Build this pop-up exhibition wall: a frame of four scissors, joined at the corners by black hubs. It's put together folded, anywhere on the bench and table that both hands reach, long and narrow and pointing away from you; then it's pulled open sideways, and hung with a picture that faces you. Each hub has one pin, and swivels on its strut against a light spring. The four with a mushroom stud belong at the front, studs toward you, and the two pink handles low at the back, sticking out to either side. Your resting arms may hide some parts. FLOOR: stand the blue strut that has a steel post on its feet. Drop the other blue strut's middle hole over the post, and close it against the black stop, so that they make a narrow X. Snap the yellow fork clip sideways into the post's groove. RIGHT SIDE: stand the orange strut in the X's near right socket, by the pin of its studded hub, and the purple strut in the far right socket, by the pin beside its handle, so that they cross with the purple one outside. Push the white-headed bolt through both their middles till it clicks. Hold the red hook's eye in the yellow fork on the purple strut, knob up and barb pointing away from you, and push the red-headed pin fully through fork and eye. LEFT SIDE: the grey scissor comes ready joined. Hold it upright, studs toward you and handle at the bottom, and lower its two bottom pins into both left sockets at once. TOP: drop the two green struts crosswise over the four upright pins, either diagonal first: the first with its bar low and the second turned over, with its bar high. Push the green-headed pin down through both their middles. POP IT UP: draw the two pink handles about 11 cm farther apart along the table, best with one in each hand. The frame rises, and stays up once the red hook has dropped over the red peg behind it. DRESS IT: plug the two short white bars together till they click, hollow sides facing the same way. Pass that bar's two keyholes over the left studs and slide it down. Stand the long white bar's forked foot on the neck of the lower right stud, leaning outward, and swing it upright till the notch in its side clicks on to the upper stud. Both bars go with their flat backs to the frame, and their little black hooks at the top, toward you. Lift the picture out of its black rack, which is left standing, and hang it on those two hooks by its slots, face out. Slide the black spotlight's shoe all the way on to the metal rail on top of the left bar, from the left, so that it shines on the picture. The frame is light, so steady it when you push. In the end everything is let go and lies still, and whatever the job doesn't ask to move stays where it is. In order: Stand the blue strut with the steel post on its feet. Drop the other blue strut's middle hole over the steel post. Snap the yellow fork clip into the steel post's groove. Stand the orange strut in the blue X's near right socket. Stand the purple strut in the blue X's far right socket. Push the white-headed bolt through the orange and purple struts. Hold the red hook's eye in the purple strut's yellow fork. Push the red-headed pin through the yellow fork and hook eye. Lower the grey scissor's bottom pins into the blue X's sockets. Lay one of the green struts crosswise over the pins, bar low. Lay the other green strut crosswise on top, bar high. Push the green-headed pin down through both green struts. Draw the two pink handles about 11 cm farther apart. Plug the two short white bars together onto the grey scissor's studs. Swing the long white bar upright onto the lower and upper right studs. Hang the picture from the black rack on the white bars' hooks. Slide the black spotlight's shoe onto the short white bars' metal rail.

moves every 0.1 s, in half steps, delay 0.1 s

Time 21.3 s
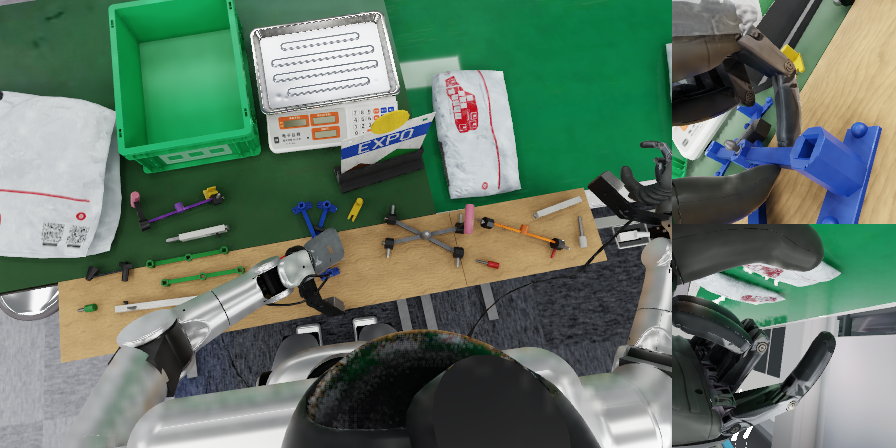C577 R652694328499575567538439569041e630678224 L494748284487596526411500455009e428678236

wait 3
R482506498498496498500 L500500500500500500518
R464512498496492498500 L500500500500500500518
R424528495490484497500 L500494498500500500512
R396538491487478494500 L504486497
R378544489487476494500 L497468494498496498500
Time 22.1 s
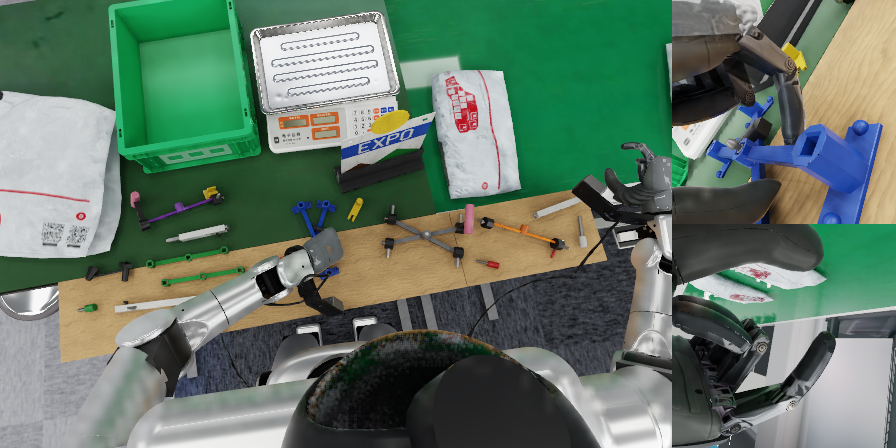C577 R638698328495578562529442576041e629679222 L494748284487596525411499455020e425678235

R374546489485474494500 L485452492497492494500
R368546490485472494495e492506497 L450442494494478485500
R370542490485474494495 L420442494489466478500
R372542490485474494500 L392444495485458474500
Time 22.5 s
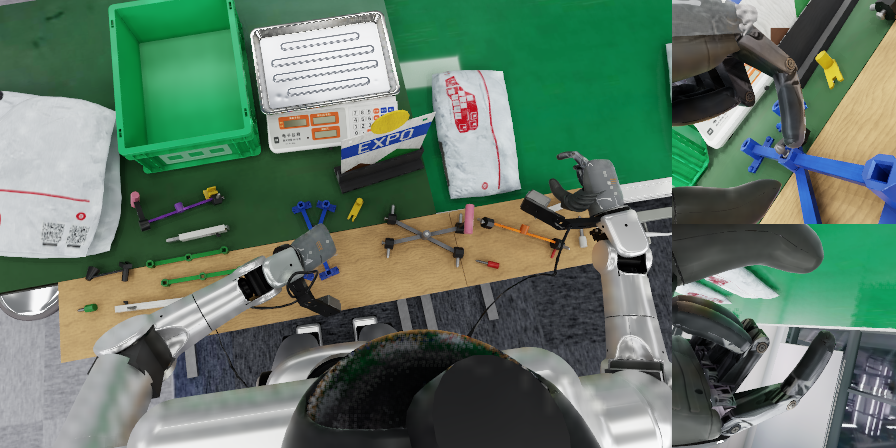C577 R615707326489585552513449585038e627681221 L488737283492598521416505445020e417677232

R372538494487474494500 L378446495483454472500
R370538494487474494500 L372450492483454472500
R370536496487474494500 L374450491483454472500
R368536496487474494500 L376448493483452472500
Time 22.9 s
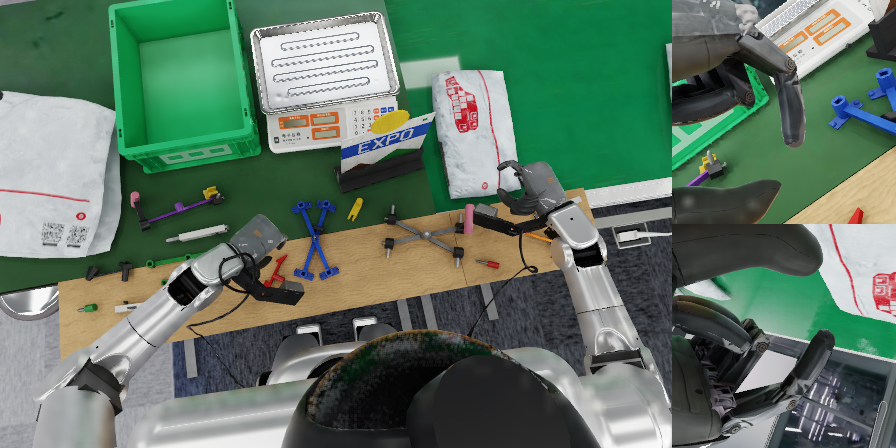C577 R586718323485592537491461592037e621684226 L462722284513599509445514418020e397674217

R367534498488474497500 L378448493483452472500
R367534498488474497494 L384450492483456472500
R367536498486472496494 L388452490483458472500
R367534498486472496500 L404460492487464478500
